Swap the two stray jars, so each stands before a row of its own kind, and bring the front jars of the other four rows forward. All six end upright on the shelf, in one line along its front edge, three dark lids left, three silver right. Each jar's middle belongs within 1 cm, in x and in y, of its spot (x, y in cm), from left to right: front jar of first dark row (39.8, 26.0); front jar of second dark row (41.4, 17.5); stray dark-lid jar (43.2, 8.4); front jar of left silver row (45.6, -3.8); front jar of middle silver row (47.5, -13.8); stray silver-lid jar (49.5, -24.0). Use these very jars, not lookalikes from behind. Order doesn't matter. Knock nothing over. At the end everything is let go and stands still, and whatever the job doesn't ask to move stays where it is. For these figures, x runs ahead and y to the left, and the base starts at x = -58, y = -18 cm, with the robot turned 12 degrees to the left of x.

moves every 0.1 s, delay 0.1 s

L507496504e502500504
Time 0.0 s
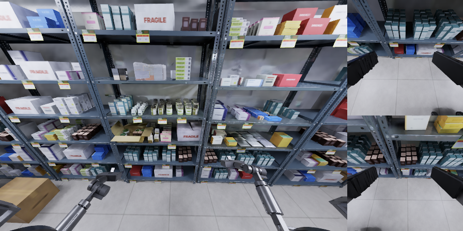C526 R627708419500567574600501499096e630671283 L366724402499567574600501500096e363674265 E500526

L526486514501501499500e507500514
L551470527502503498500e515500526
L571454536504504498500e521498538
L585435541506504499500e527494547
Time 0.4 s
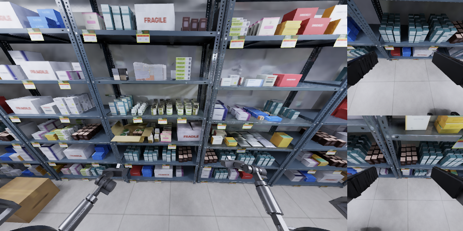C526 R627708419500567574600501499096e630671283 L382715410503566575600499497096e368673273 E500526

L590420540508504500500e530489554
L593404537511503500500e533483558
L590392529514501501500e535477559
L581387519516500501500e534472557
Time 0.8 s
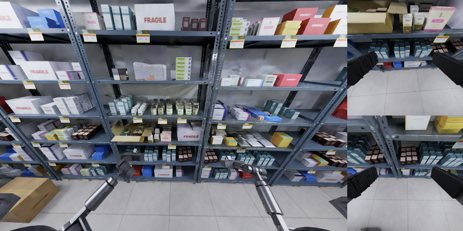C526 R627708419500567574600501499096e630671283 L421679425506555583600500493096e381667296 E500526

L573386508517499500500e532468553
L561390499518497499500e529466548
L549401492518497499500e525467540
L538418488515498499500e520471531
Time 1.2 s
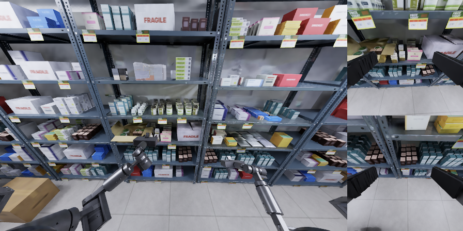C526 R627708419500567574600501499096e630671283 L451631427503532595600501497096e394655317 E500526

L526440489512499499500e515477522
L515465492508499499500e508487512
L504488497e503495505
L501497500
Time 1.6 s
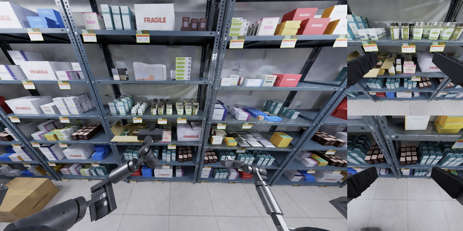C526 R627708419500567574600501499096e630671283 L460609423501517598600500499096e400646326 E500526

hold
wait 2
R492498502e496500502
R470490506501499499500e484500507
R442478512503497499500e469499513
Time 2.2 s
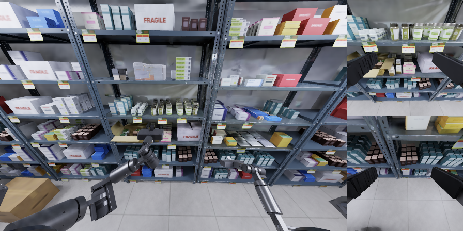C526 R624707419500567574600500499096e628671284 L461609423501517599600500499096e401646326 E500526

R419462517505497499500e457496518
R405443519508497498500e448492522
R397422518512497498500e441487524
R394402514516498499500e437481524
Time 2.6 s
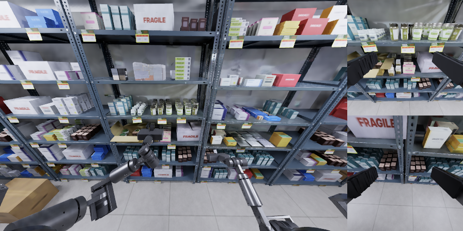C526 R588687427499559580600497503096e609668292 L460609423501517599600500499096e400646326 E500526

R399386506519500500500e439476522
R411379497520501501500e443473520
R428383489520501503500e451473516
R444395482518501504500e460475511
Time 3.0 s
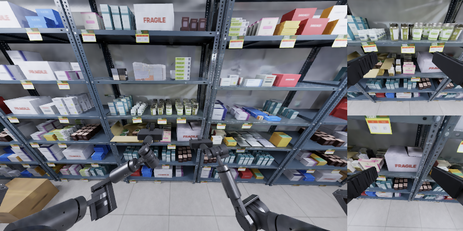C526 R549638428501534594600496501096e585659301 L460609423501517599600500499096e400646326 E500526

R461419481514501504500e470480507
R478452488509501502500e483488504
R492483495503500501500e494495502
R498497499
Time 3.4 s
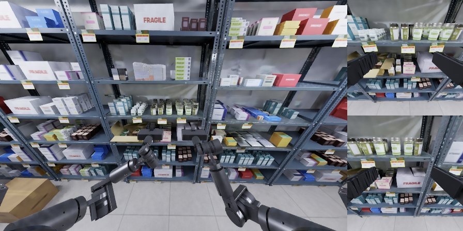C526 R534609422501517599600500499096e573651304 L460609423501517599600500499096e400646326 E500526

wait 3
B504498500
B509496500
B514495500
B517493500
B519492500
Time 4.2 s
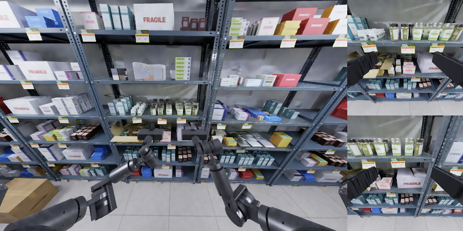C526 R534609423501517599600500499096e573651304 L461609424501517599600500499096e401646327 E500526

B519491500
B520491500
B520491500
B520491500
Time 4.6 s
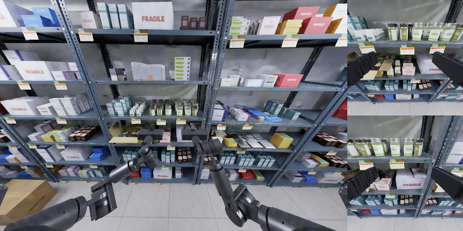C525 R536608419499517599600500501096e577650302 L462608419499517599600500501096e404645321 E500526

B520491500
B520491500
B520491500
B520491500
